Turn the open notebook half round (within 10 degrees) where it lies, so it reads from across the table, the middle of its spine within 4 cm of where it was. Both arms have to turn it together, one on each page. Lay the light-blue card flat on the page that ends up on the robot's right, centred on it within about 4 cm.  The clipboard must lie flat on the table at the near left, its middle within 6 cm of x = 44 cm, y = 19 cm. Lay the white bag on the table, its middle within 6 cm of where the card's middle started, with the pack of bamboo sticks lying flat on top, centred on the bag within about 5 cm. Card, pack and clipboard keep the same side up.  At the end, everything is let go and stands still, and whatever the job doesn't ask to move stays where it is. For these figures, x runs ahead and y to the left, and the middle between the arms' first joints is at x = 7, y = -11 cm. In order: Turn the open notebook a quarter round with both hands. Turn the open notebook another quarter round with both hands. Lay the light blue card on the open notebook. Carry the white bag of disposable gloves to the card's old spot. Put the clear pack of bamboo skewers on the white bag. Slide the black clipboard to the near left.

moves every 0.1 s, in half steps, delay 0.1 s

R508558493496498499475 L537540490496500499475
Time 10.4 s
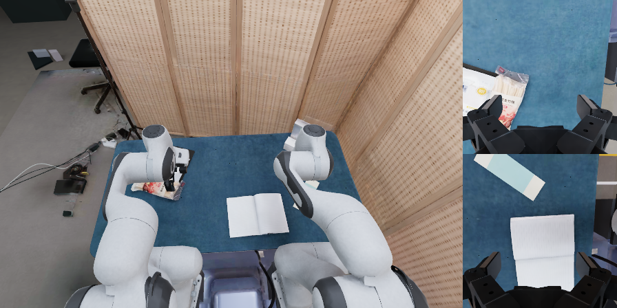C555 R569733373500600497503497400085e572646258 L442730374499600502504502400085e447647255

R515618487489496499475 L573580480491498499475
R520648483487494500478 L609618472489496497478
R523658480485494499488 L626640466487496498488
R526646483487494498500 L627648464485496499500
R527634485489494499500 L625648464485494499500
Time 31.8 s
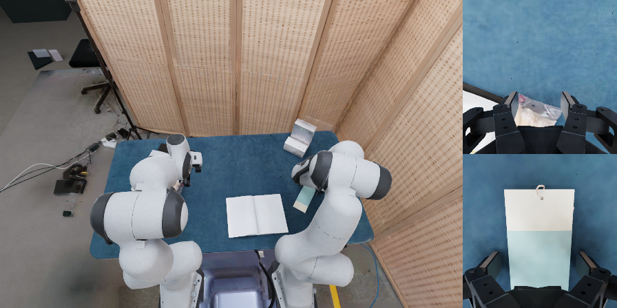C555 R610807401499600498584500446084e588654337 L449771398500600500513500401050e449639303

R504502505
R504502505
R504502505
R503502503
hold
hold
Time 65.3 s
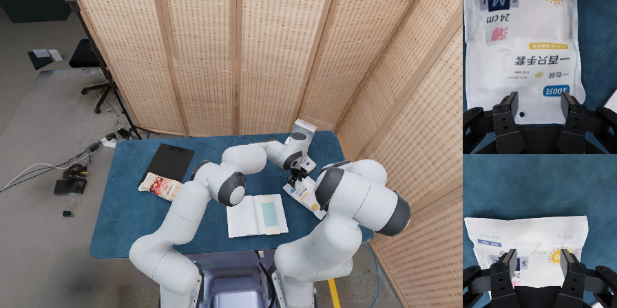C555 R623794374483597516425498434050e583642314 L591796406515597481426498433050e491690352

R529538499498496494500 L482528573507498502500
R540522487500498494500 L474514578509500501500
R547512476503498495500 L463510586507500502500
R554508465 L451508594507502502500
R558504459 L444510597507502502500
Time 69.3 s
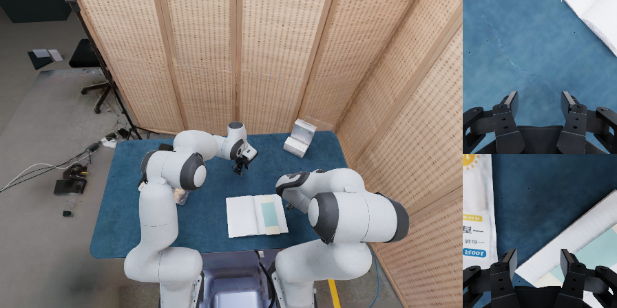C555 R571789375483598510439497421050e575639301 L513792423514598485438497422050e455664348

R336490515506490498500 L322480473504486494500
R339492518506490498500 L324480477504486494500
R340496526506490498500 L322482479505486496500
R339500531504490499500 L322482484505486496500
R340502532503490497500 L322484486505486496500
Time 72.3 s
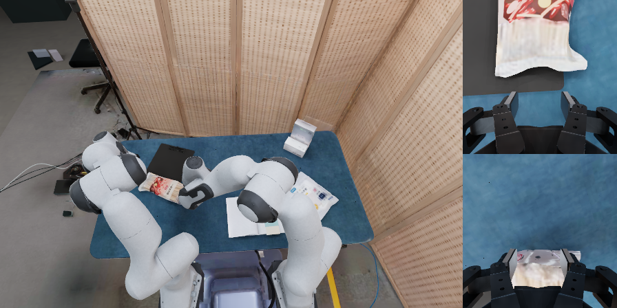C555 R448793390480598506468499405050e530660331 L373795417520598493467500406050e411664338

hold
hold
hold
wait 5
R502528493499502498500 L497520497
R501556489501504497500 L496540495
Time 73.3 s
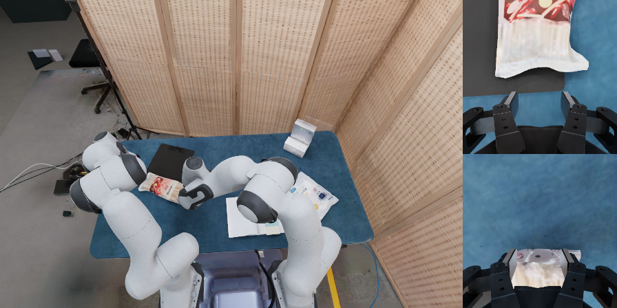C555 R448793390480598507467500406050e529661331 L373795417520598492467500406050e410665339

R499570492 L497554497
R498576494 L496560499
R492556503 L497548505
R488534508 L498534507
R474514517 L504518507505502503500
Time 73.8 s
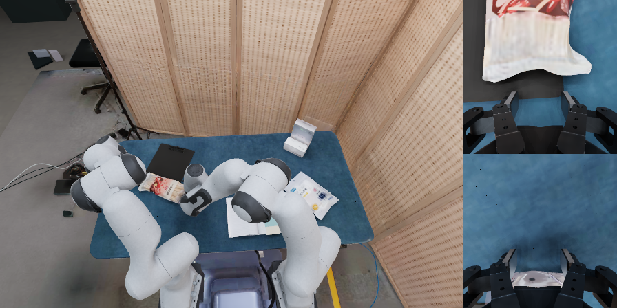C555 R449804388481598507466500406050e525665332 L373803415521597491467498406050e409668341

R461502522 L510510505505502503500
R451500525 L520506502505502503500
R447504524 L530506496
R444510523 L540506489
R442512523 L553506482
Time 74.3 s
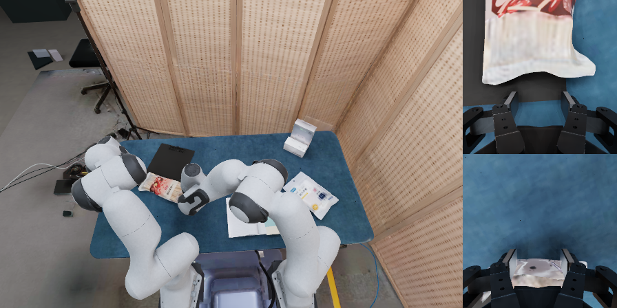C555 R443803390479597509466501406050e523667333 L375803415521597491466499406050e409668341

R456512521 L549506482
R470512516 L543506483
R479510513 L533506485
R481508513 L533506485
R480506511 L533506485
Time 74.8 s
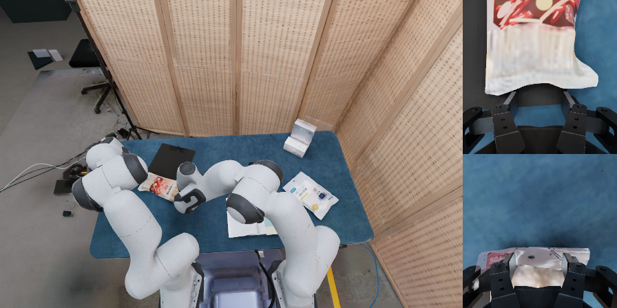C555 R439804392481598508466501406050e521670333 L377803415520598493466500406050e411666341

R482504510 L531506485
R482502510 L531506485
R484500510 L529506486
R484500508 L529506486
R485500507 L529506486
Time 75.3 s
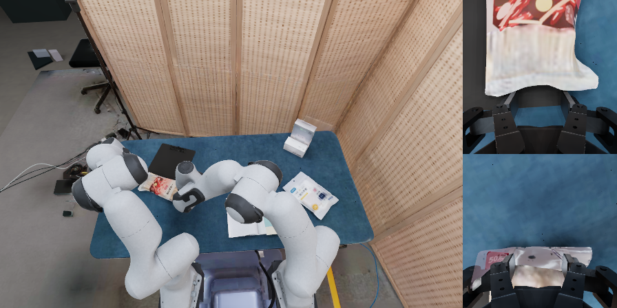C555 R439804392482598507466500406050e520671334 L377803415519598494466501406050e411666340

R485500507 L529506486
R485500507 L529506486
R485500507 L529506486
R485500507 L529506486
R485500507 L529506486
R485500507 L529506486
R485500507 L529506486
R485500507 L529506486
R469500515 L544506481
R452500520 L559506476
R452488520 L559496476
R452478520 L559484476494500496500
R454444520504500507500 L561452475494500494500
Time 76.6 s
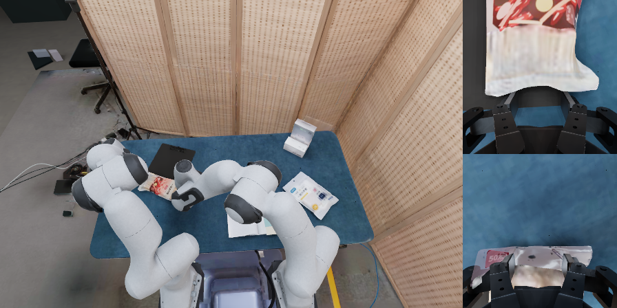C555 R439804392485599505466500406050e520671333 L377803415517598496467502406050e412664339

R456412519505500509500 L561420475494502494500
R476392516506500511500 L584406474491502492500
R499380511506500511500 L606404469491504491500
R547398501506504511500 L654430463488508489500
R586420492506506513500 L695458458485512488500
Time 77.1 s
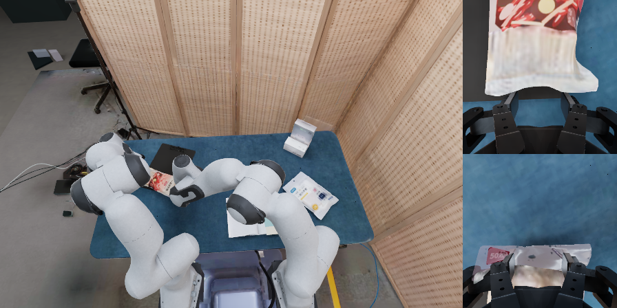C555 R442795394487599505464500407050e524666331 L381789418515599499467504406050e417658335

R620438485506508513500 L730482455485514488500
R636448484507508515500 L743494452485516488500
R638448485510508516500 L745496452487516492500
R635446487512508517500 L740496449487516492500
R631442488513508519500 L736494448487516494500
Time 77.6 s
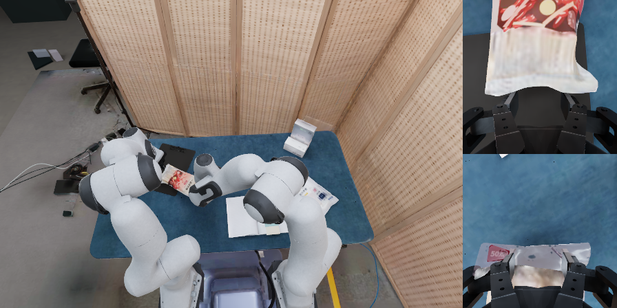C555 R473794390490599503456498410050e537654327 L414787419517599496461503408050e428652332

R629442488515508518500 L734492449489518493500
R628442491516508518500 L732492450490518495500
R628442493516508516500 L730494450490518495500
R627442495518508515500 L728496451489518497500
R628440499517508513500 L726496452489518497500
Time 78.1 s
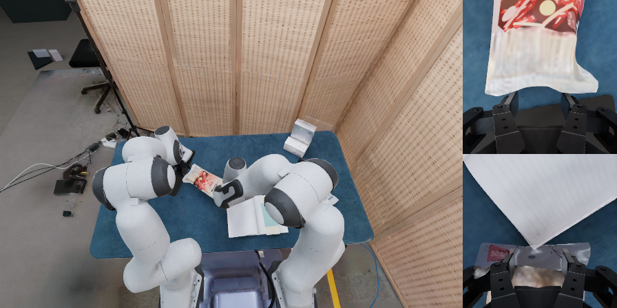C555 R505793385488599502449496414050e551646320 L449786419517598495453503412050e438650331

R628440504519508513500 L726498452489518497500
R628440506520506510500 L725498454489518497500
R630442509520508510500 L726500456489518499500
R631442513520508508500 L727502460489520499500
R632444515520510508500 L731506465489522499500
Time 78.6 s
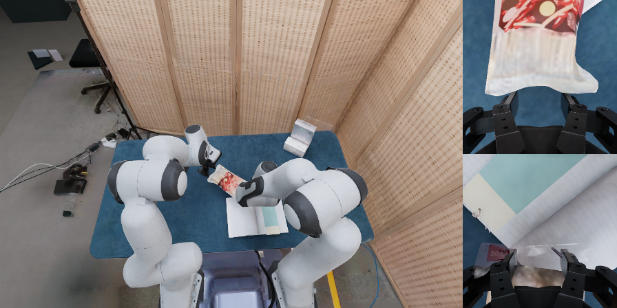C555 R536792380487599503443495418050e563641312 L483783417517598493448503415050e447650333

R634444516520510508500 L731510467489522499500
R634444516520510508500 L731514467489522499500
R634444516519510506500 L731516465487522500500
R634444516519510506500 L728516464485522501500
R633442519518510504500 L728518464485522501500
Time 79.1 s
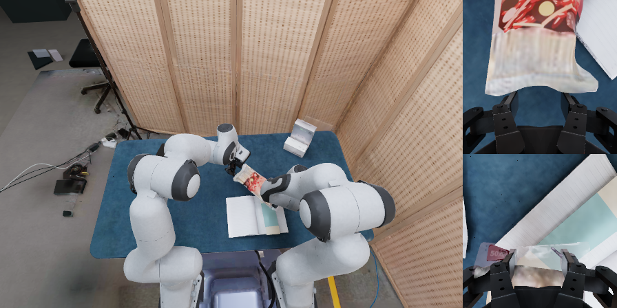C555 R568791376487599506436496423050e573639305 L518782418517598494441505420050e457655338

R633442519516510505500 L726518464485522501500
R633444519516510505500 L726518464485520501500
R633444521516510505500 L726520464486520503500
R632446523516510505500 L727520466488520502500
R631448526515510506500 L725522467488520502500
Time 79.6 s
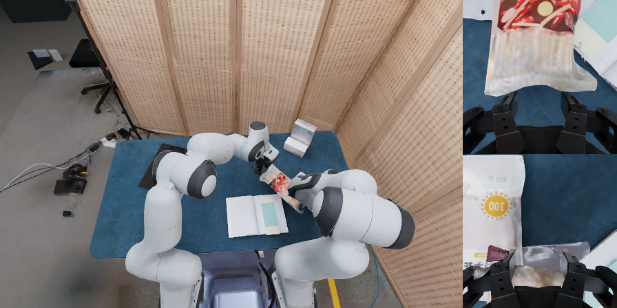C555 R600789372488599509430498429050e580639301 L553780417517598491434504425050e470666346

R630452528514508504500e511500490 L723524467488520502500
R613480534511506503500e510506537 L702550468489516504500
R594508536509504503500 L681576469489514504500
R547538541508502504500 L633598470491510503500
R509558546504498505500 L594610473490506501500
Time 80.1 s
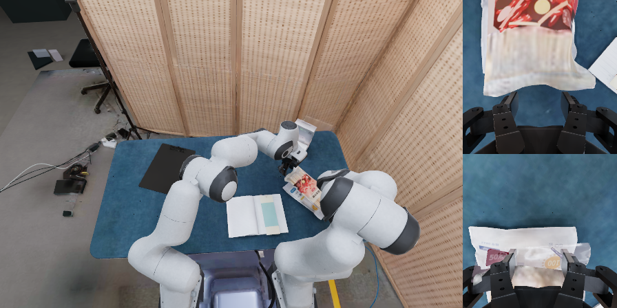C555 R628789368489598514425501434050e583641307 L583785416515598489428503431050e485682351

R482556546504496505500 L558598477490504501500
R468548544503496503500 L539576483492504501500
R465530541506496504500 L530546488494504500500
R467514534508498504500 L525526492
R479502518508498506500 L514510504
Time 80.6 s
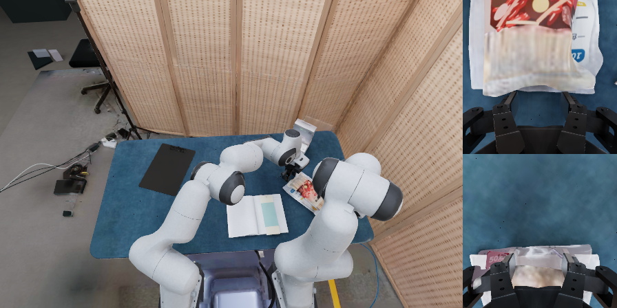C555 R632799369489599512426500433050e584645323 L585799416514598485428500430050e491694354

R488496502508498506500 L503502516499506498500
R499494485508498506500 L491498528499506498500
R509496470506500506500 L476498542
R503496472504500507500 L478498541
R495498472504500507500 L484498539
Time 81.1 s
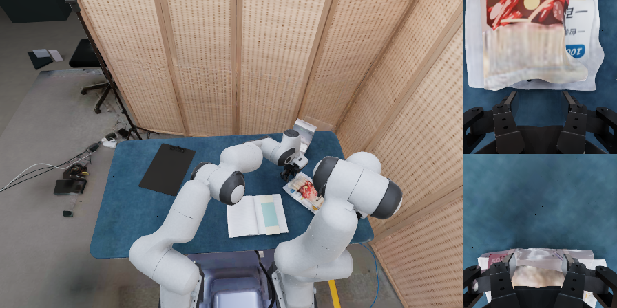C555 R635799368489598514426501433050e585646324 L584800418514598485426500432050e490695354

R486500477504498507500 L490498533
R480502479503498508500 L494498527
R479502482503498508500 L496500525
R479502482503498508500 L496500525
R482500483 L498500524
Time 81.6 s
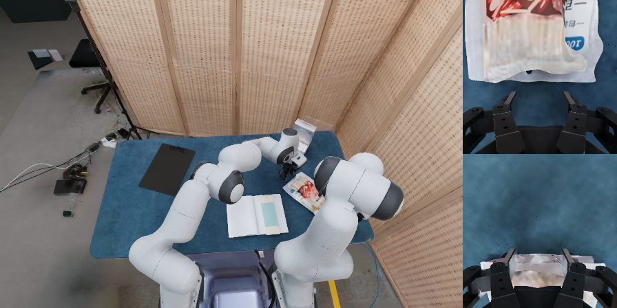C555 R635799367488598514426500433050e586646324 L583799419514598484426500433050e490696355

R484500484 L498500520
R486498490 L500500513
R489496497 L502500506
R492494503
R495496504
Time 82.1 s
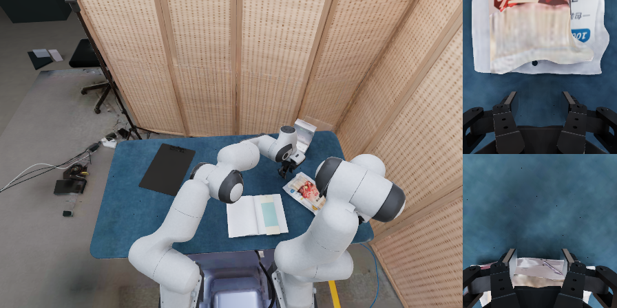C555 R633799365486598515426499432050e586645323 L583799422516597484427500432050e489698356

R499498503
hold
hold
hold
hold
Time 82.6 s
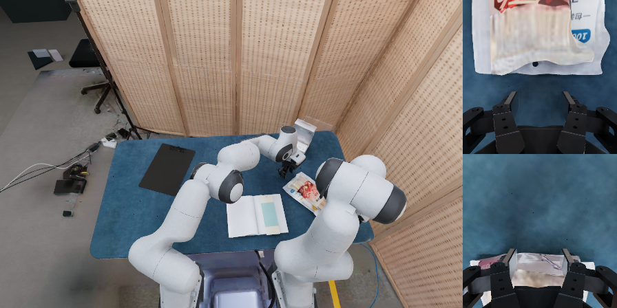C555 R633799366486598515426500432050e586644320 L583799422515598484426501433050e489697356

hold
R502462499 L477460506
R502422499 L454420513501496502500
R498384501 L399414527501492504500
R486358503504504501500 L352420537502488506500
R471348501508506504500 L312448538501484508500
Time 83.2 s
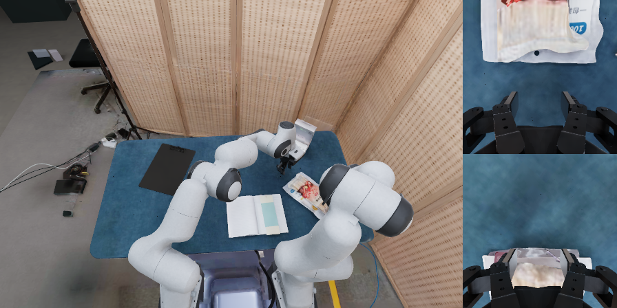C555 R636788366488599511428499431050e584642307 L575791428515598487428501430050e484692356

R467348496508506504500 L292474534501482508500
R466352492508504504500 L288492529500482506500
R465356491 L290500528504482505500
R465360491 L296500528503482503500
R467362490 L301496529505480503500
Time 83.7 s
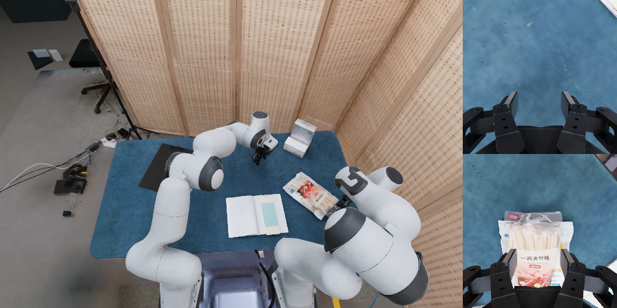C555 R630761367486598516427500432050e578641277 L538789439510599489436497423050e468679357

R480402490 L303492530505480503500
R492442490 L306490531505480503500
R500478487495504497500 L308490533505480503500
R503498489493504498500 L311490534506480500500
R504504492493502498500 L312492536506478500500
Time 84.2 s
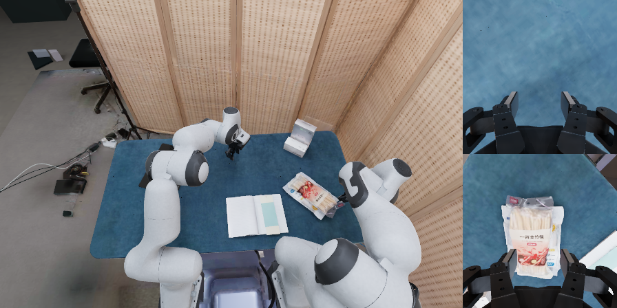C555 R628748366486598517426501432050e572644265 L501789449506599492446496416050e455673357

R501504497 L312494538506478500500
L315494539506478500500
L317494540506480500500
R503502503 L319494544506480500500
R503502503 L320494550508480499500
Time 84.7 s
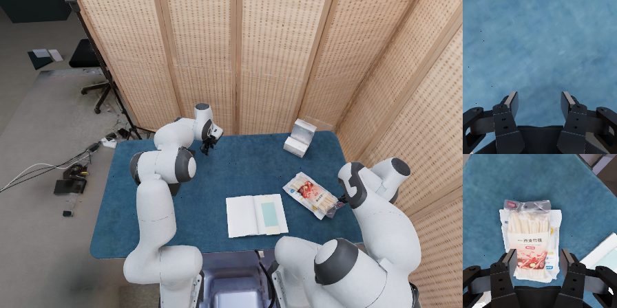C555 R628749365487598516426501433050e572644265 L464789458502600494457496410050e444673357

R503500503 L320496556508480499500
R503500503 L322502560508480499500
R503500503 L323508563506480500500
L322510566504480499500
L379510549503486497500
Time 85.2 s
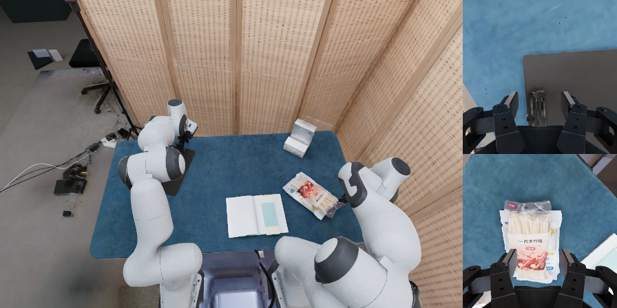C555 R628749365487598515426500433050e572643265 L428788467498600499468498405050e435676358

L436510536503490495500
L484510522502496493500
L509506514500498494500
L509502509
L506500506
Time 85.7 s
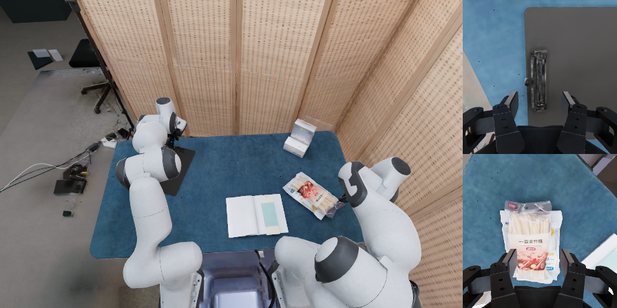C555 R628749365487598515426500433050e572643266 L420789471499600499472499404050e432681361

hold
L494502500
L493502498
L496502499
hold
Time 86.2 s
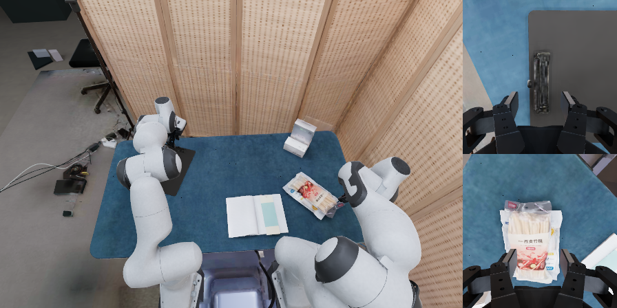C555 R628749365487598515426500433050e572643266 L420789471501600499472500404050e432682361

hold
hold
hold
hold
hold
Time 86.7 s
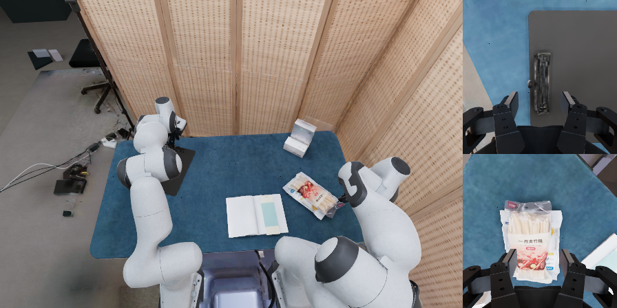C555 R628749365487598515426500433050e572643266 L420789472501600499472500404050e432683362

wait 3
L501524491
L501548485
L502568487
L501578491
L501568497
L500554500
L499532503505500503500
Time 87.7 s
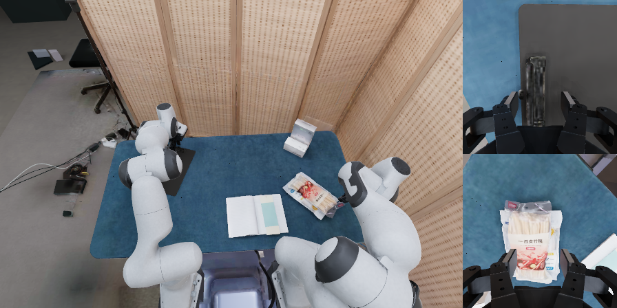C555 R628749365487598515426500433050e572643266 L421801469501600497472498404050e431687363

L499518504505500503500
L500508506505500503460
L500504506505500503460
L498504507507500502460
L497506503505500503463
